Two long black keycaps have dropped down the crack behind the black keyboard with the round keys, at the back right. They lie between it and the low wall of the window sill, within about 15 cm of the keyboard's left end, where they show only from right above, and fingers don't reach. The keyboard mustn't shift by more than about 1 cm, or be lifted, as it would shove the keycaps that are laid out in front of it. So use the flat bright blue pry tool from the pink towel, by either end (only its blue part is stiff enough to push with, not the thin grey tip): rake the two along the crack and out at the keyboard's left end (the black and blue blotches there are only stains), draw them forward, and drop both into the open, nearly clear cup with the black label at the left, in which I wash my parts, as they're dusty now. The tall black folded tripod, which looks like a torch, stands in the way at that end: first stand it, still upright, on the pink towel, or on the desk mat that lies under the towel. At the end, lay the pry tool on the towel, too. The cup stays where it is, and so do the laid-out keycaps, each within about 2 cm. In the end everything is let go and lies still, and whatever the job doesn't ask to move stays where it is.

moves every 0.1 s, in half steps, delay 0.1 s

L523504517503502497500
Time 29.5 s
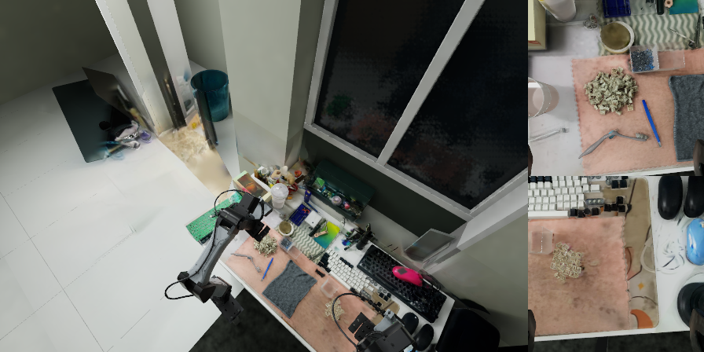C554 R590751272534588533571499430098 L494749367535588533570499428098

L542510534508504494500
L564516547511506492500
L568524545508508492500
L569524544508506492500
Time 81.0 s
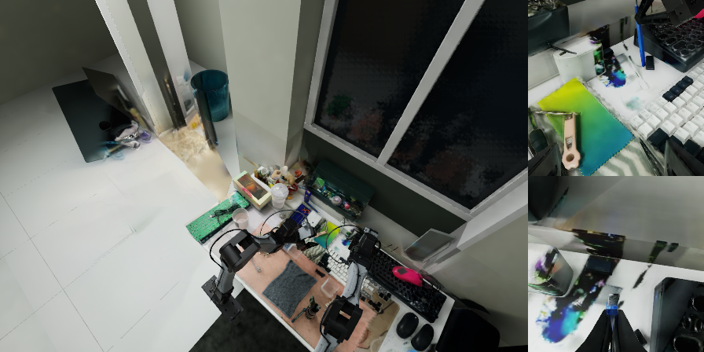C554 R617807371538571560585499447005 L562801374592537513515500401064

R480416492507496496496
R492374500520498489497
R513378527534498480496
R528396551542500475497
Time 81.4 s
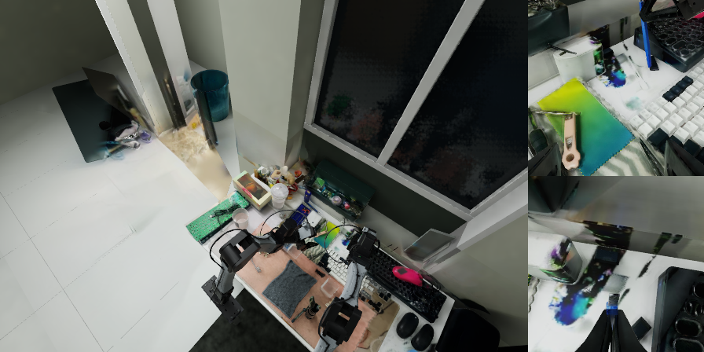C554 R617798373540564565586500448005 L562801374592537513515500401064

R518442533527500484496
R520480528521500487496
R527496538525500483497
R520512528517500489497
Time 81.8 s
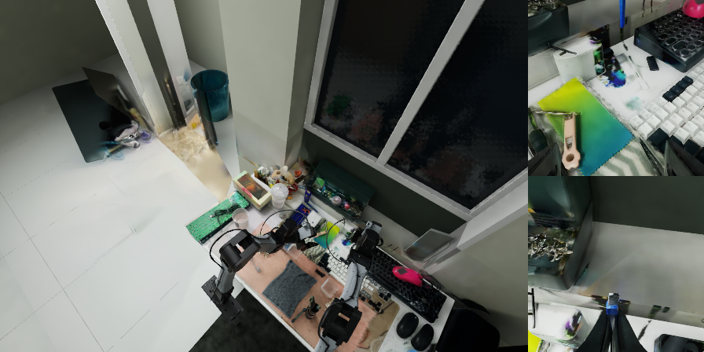C554 R622786382547542578586500448005 L562801374592537513515500401064

R510544516504500496497
R504544513503500497497
R503538514
R499536507
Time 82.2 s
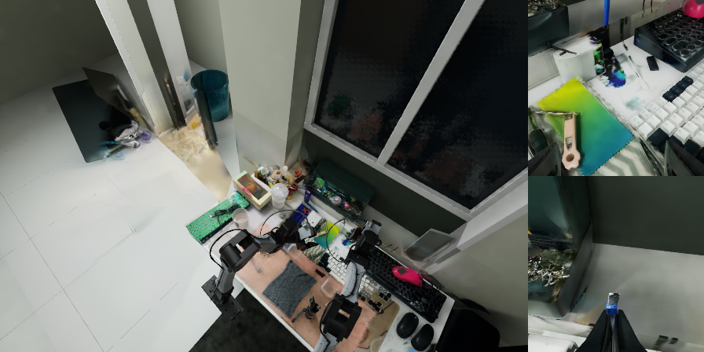C554 R624792385548537579586500448005 L562801374592537513515500401064

R496532504
R493518504
R492514503499498499497
R490522501
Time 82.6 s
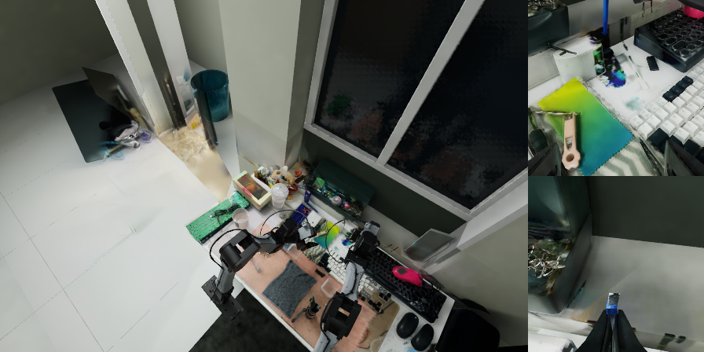C554 R624795386548537580586500449005 L562801374592537513515500401064

R492530500494498503497
R490536499492498503497
R489534500492498503497
R490524499494498503497
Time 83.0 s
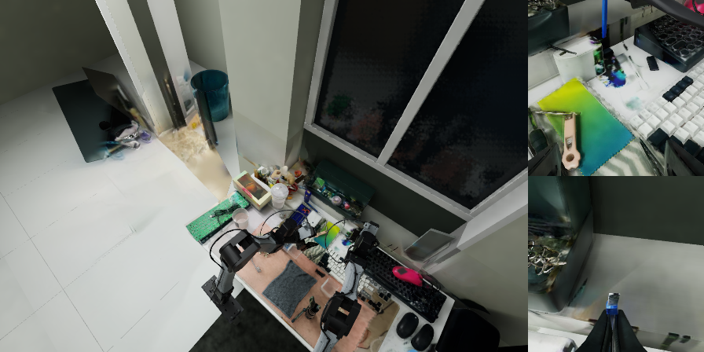C554 R624798386547538579586500449005 L562801374592537513515500401064

R490518499
R493514499
R493514499
R493514499
R493514499
R493514499
R494512497
R494512497
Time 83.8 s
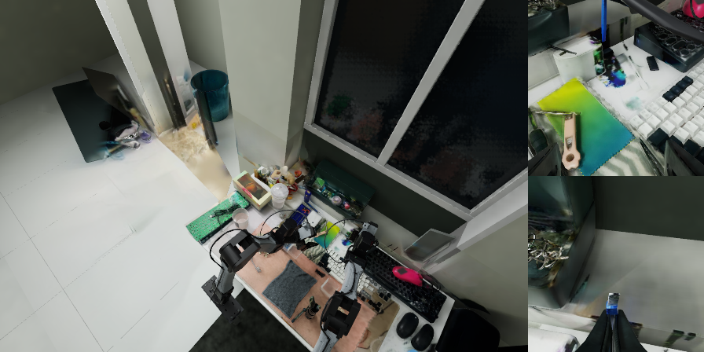C554 R623799386546539579586500449005 L562801374592537513515500401064

R497510497
R499510496
R499508496
R497508497
R499506496
R499506496
R499506496
R499506499
R500504497
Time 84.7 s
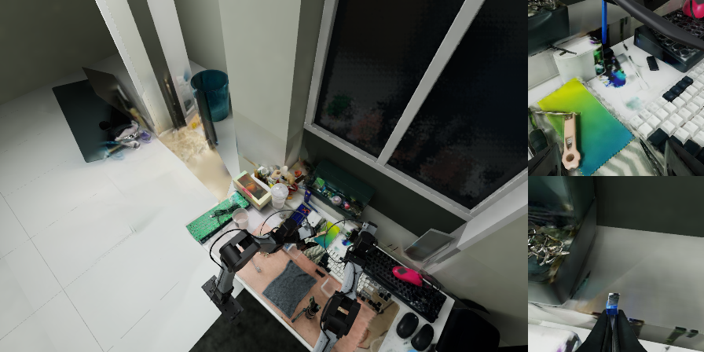C554 R622800386546540579586500449005 L562801374592537513515500401064

hold
R500504497
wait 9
R510502504504502496497
R521506507510502493497
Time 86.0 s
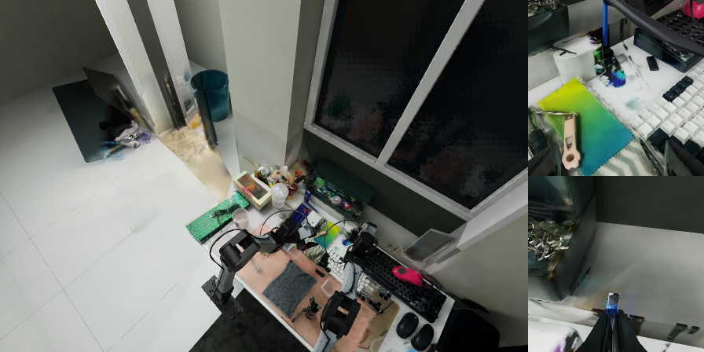C554 R622800386546540579586500449005 L562801374592537513515500401064

R521516507510502493497
R517530503504502496497
R511528500
R510518499
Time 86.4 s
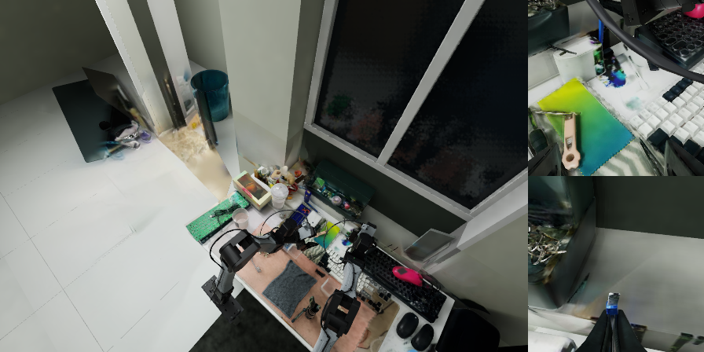C554 R623803388547536581586500450005 L562801374592537513515500401064

R510514499
R510516499
R510522499500502500497
R508524497
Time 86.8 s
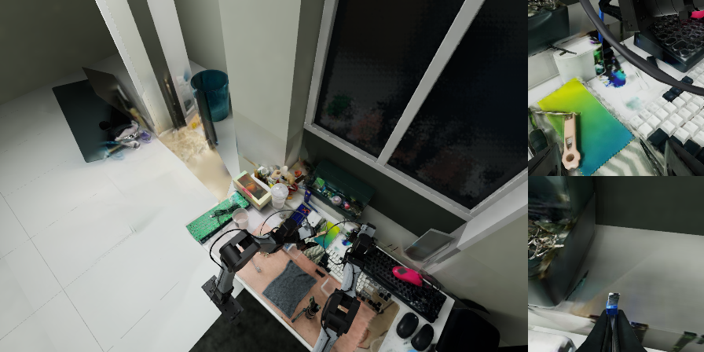C554 R623805388547536581586500450005 L562801374592537513515500401064

R507518499
R508508497
R510504499
R510504499
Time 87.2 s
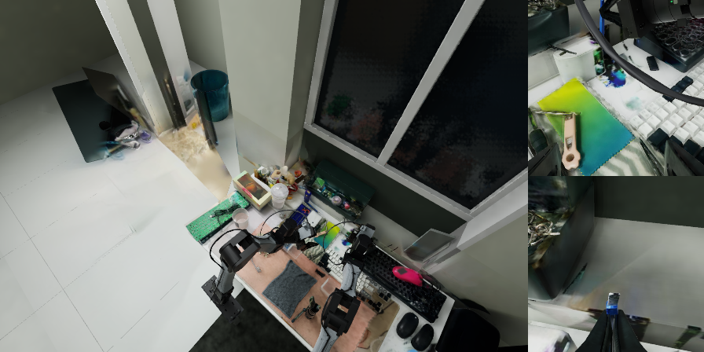C554 R623807388547536580586500450005 L562801374592537513515500401064

R510504499
R508504500
R510504499
R508504497
R507504499
R508504497
R508504497
R507504499
R508504497
R501506490492502503497
R494508483483500508497
R480506472475500514497
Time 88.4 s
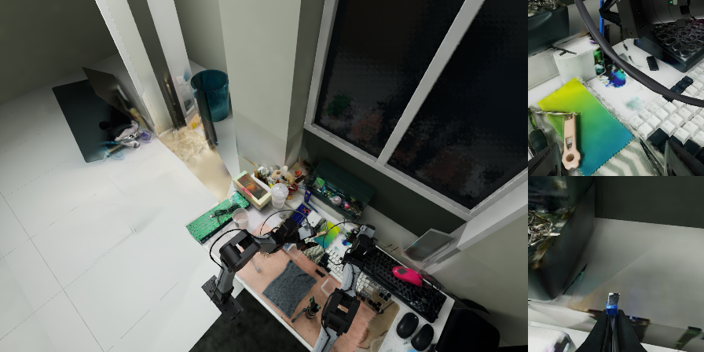C554 R623807387547538580586500450005 L562801374592537513515500401064

R469506463467500518497
R465508459467498518497
R465508459469498517496
R463506460472498514497
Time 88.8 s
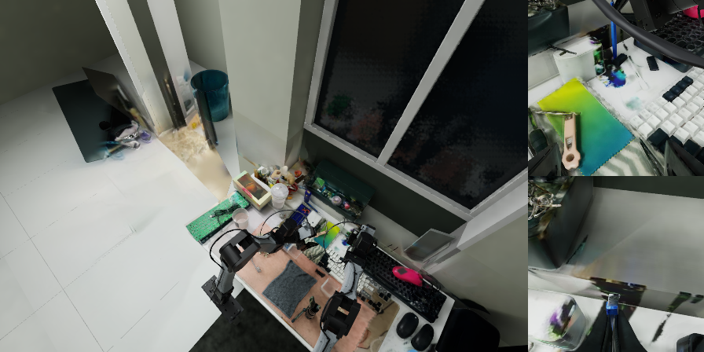C554 R619806381542555572586500449005 L562801374592537513515500401064

R460504463476498513497
R469490477484498507497
R479476487494498503497
R486462494500498500496
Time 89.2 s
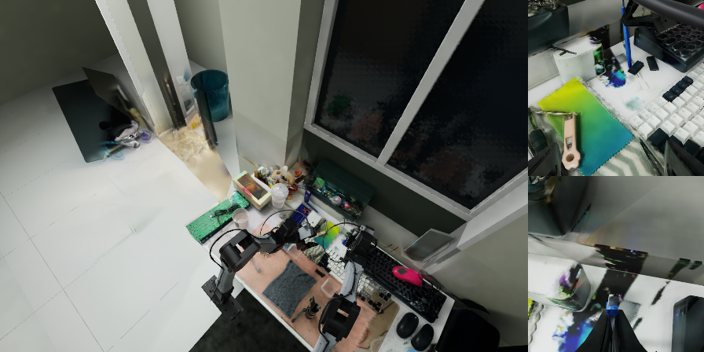C554 R616807377538564566587500450005 L562801374592537513515500401064

R489452497503498497497
R492424503510498493497
R496396510518498490497
R501360504523502486497
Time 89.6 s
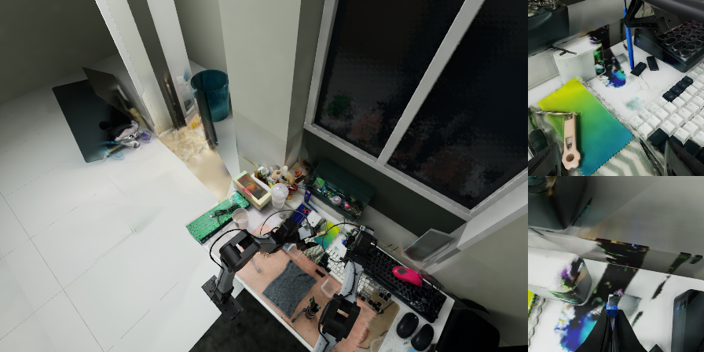C554 R615806376538565566587500450005 L562801374592537513515500401064

R507328499527504484497
R507348496525504486497
R514354463513512493497
R523364429501520499497
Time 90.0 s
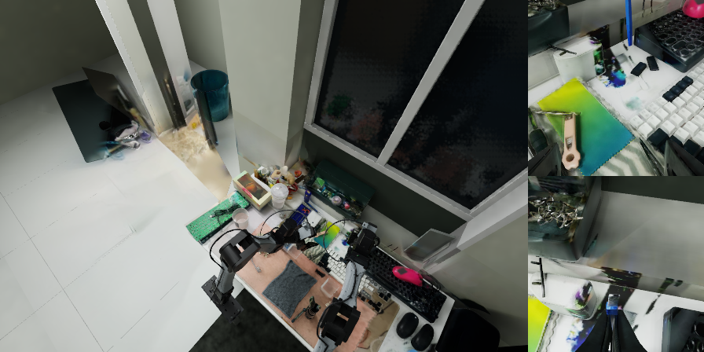C554 R615791376540559570587500450005 L562801374592537513515500401064

R525380412494522503497
R537376409499526501497
R538382411500526500497
R530408414496522501497
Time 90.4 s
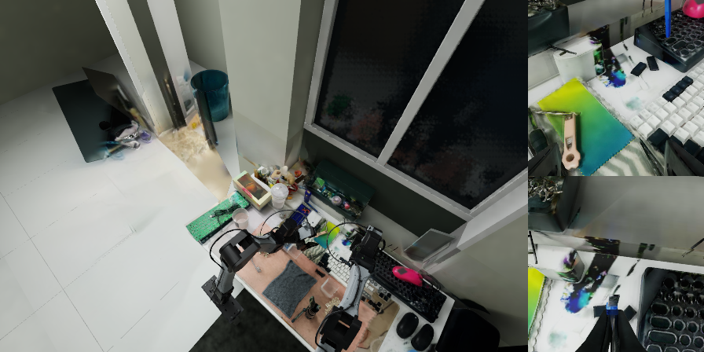C554 R616786361540571557582500443005 L562801374592537513515500401064

R520432415493518504497
R516444425493516504497
R511456424492514506497
R506468421489514508497
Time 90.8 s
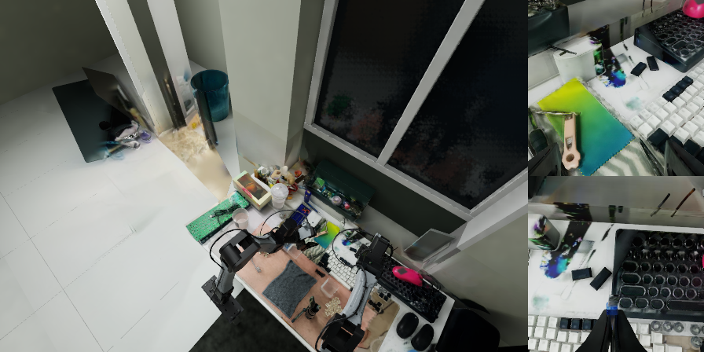C554 R616786348537581546578500438005 L562801374592537513515500401064

R503474426489512508497
R497480424487512510497
R492484421486512511497
R492482424487510513497
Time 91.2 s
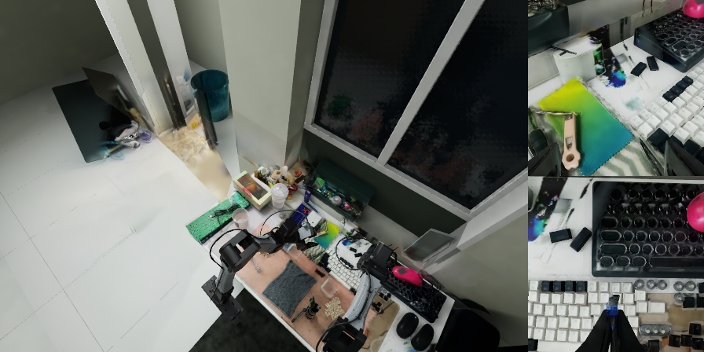C554 R614791336530590533576499435005 L562801374592537513515500401064

R489480424489510511497
R484482422487510513497
R482482428489510514497
R479486431489510514497
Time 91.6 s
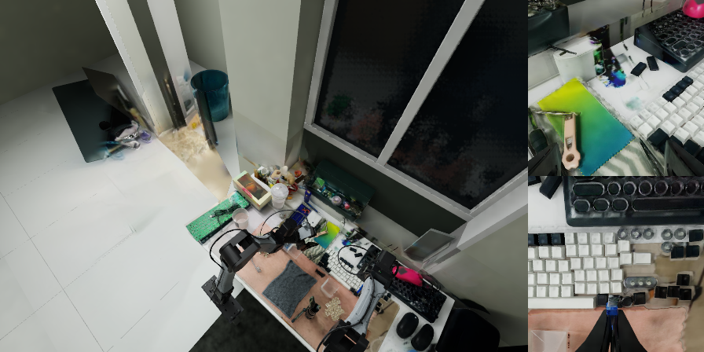C554 R611794323521596519573498432005 L562801374592537513515500401064

R475490426487510516497
R475490432489508514497
R473490434489508514497
R469494432487508516497
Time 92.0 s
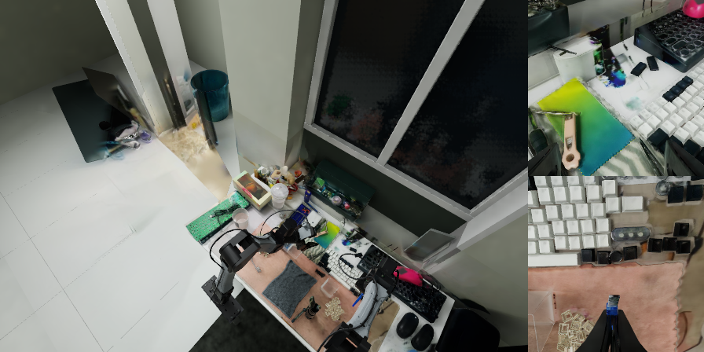C554 R606799312510599507571498430005 L562801374592537513515500401064

R470494436487508516497
R469496438487506516497
R465500436487506518497
R465500439489506517497
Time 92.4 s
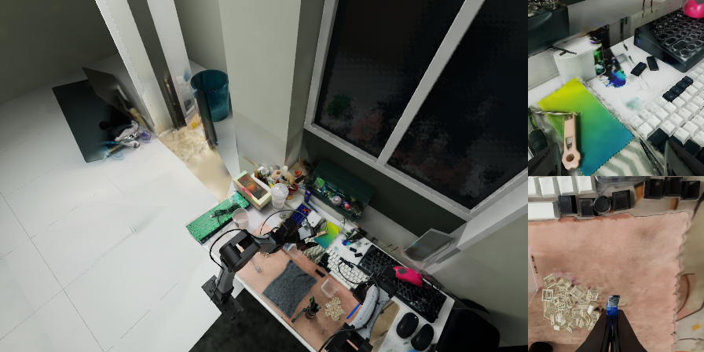C554 R599803301496600494569498428005 L562801374592537513515500401064

R463502441489506517497
R460504438486504517497
R465502445487504516497
R472512452487504516497
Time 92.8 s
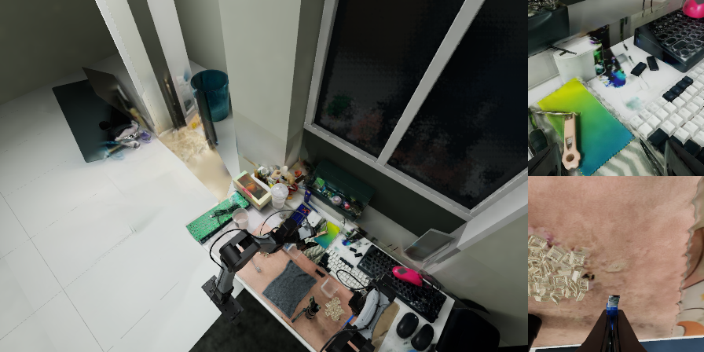C554 R592808291483597483567499426005 L562801374592537513515500401064

R475520455489504517497
R476536456487504518497
R480546460484504518497
R487536473489504514497
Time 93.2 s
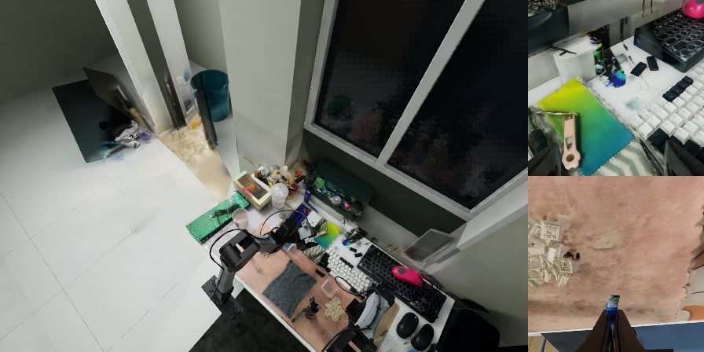C554 R588814285474593476566499425005 L562801374592537513515500401064

R492536477492504511497
R496532482494504508497
R496534482494502508497
R496528484494502508497
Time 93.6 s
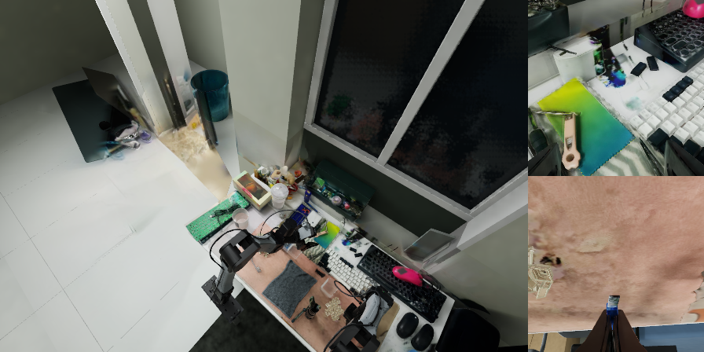C554 R586820281467590471565499424005 L562801374592537513515500401064

R496522487496502507497
R499518490497502506497
R499518490
R499516490497502503497
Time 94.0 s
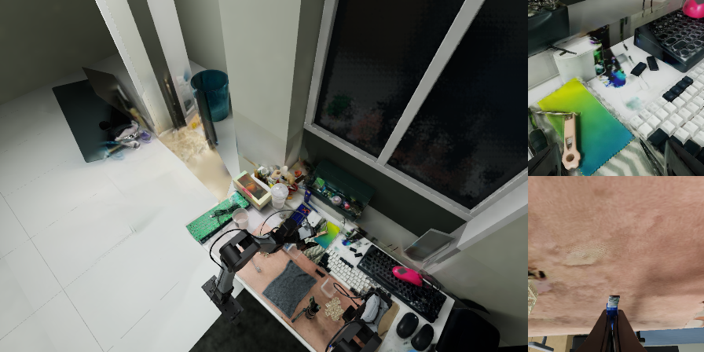C554 R585823280464588469564499423005 L562801374592537513515500401064

R497516489496502504497
R499516487496502504497
R500514489
R503508492
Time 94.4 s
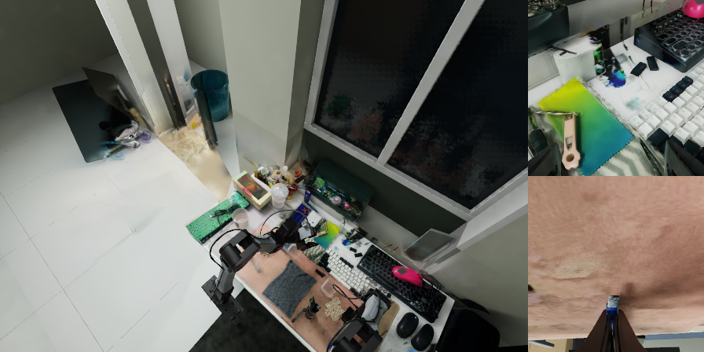C554 R584826279462586467564499423005 L562801374592537513515500401064

R504504496
R504502496
R504502496
R504502496
R504502496
R504502496
R504500496
hold
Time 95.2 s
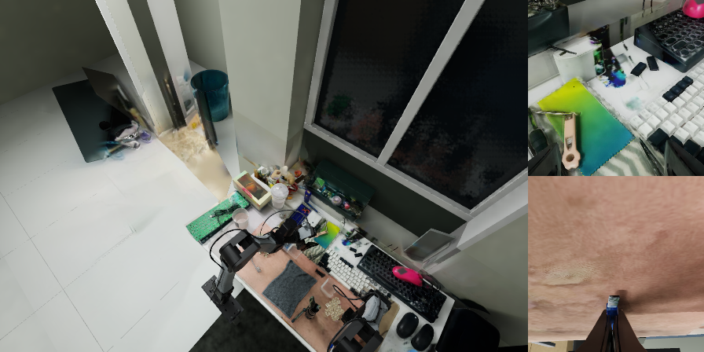C554 R584826278462586467563499423005 L562800374592537513515500401064

hold
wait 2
R500500500500500500521
R500500500500500500521
R500500500500498500514
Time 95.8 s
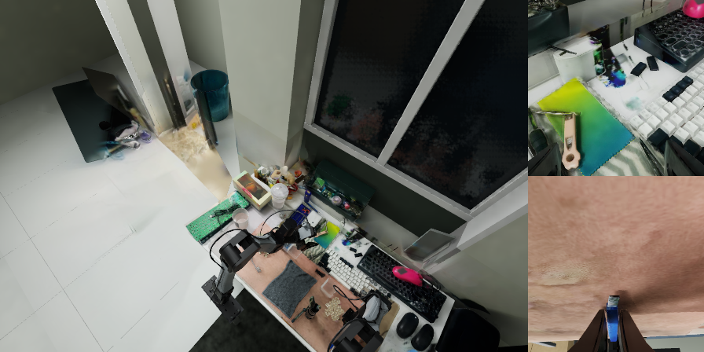C554 R584826278462586467563499423023 L562800374592537513515500401064

hold
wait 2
R506484506504500496500 L525500506500504503500
R511468511510500490500 L549500513501508507500
R517448514516500484500 L578500516504514510491
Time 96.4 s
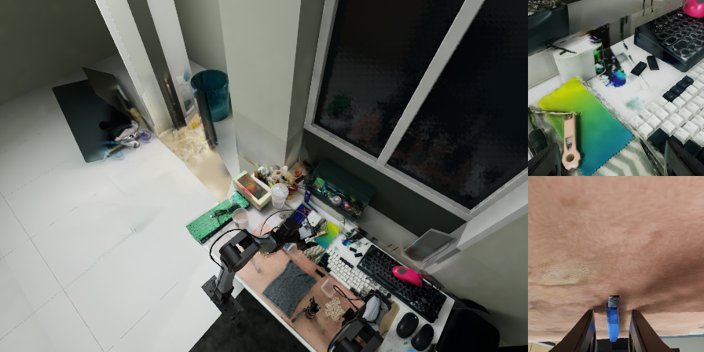C554 R584826278462586467564499423024 L564800375591539513514499401064

R521428518520500477500 L588506511506520514491
R524418521523500475500 L589510507507522513500
R520418517523500475500 L589508501508524511494
R517422514521500476500 L591510494508526514494
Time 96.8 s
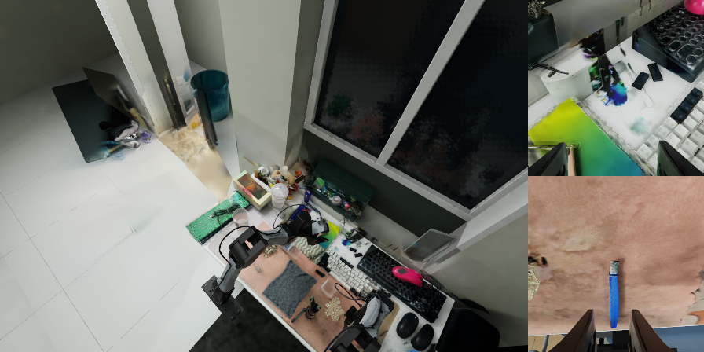C554 R587817281471592475564500423024 L579800379588546505505501400052

R514422514521500476500 L589510490508528514500
R511432511518500479500 L589516482510530513494
R508440508517500483500 L586526476508532511494
R507450507514500486500 L579534472507530513500
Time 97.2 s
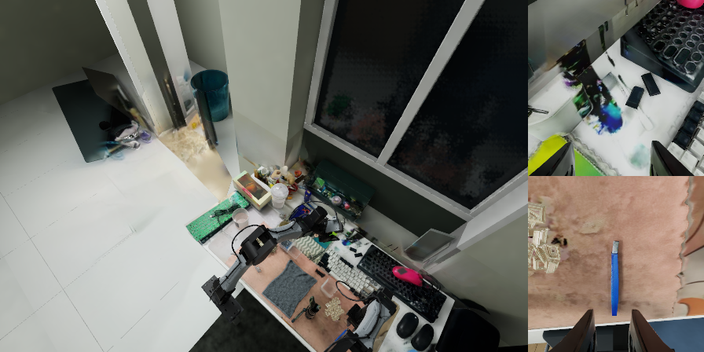C554 R588808282480596484564500423024 L593801377583555495492503400044

R506462506511500489500 L564552470504524510500
R504470504508500492500 L547558473501518507500
R503476503507500493500 L533564476499514507500
R503478503506500494500 L525560477497512508500
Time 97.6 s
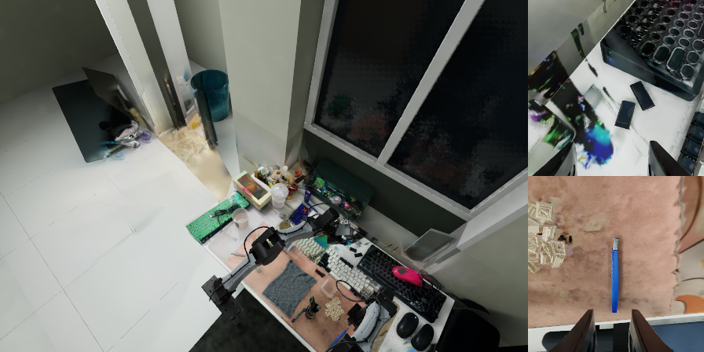C554 R588806282482597485564501423024 L601807374580559488482503402044

R503478503506500494500 L521550482497510506500
R503478503506500494500 L518542482499508504500
R503478503506500494500 L514538483497508503500
R504478504506500494500 L511538483496508504500
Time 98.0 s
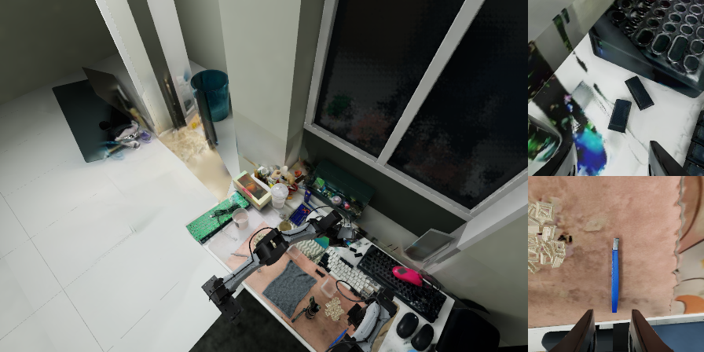C554 R588806282482597485564501423024 L604812373578561485480502402044

R504478504506502494500 L508538483496506504500
R504478504506500494500 L508538483496506504500
R504478504506500494500 L510536482497506506500
R504478504506502494500 L508536483497506503500
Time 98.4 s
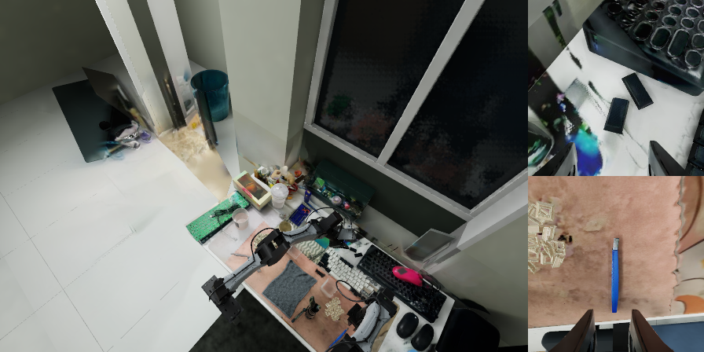C554 R588806282482597485564501423024 L604815372577562484479501402044

R503478503506502494500 L507530484497506503500
R504478504506502494500 L504526487
R504478504506502494500 L506524489
R504478504506502494500 L506522489
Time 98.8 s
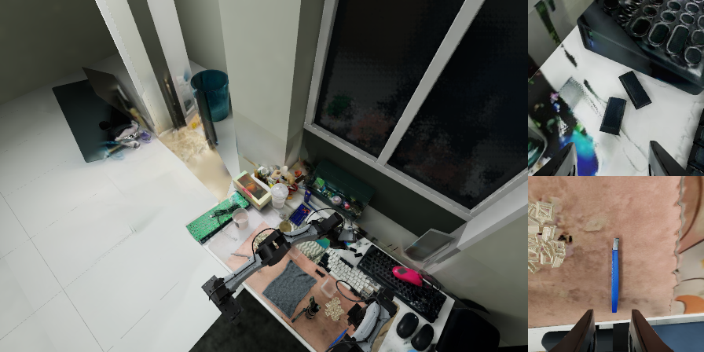C554 R588806282482597485564501423024 L605816372577562484478501402044

R504478504506502494500 L504522490
R504478504506502494500 L504522487
R503480503506502494500 L504522487
R503482503506500494500 L503522489
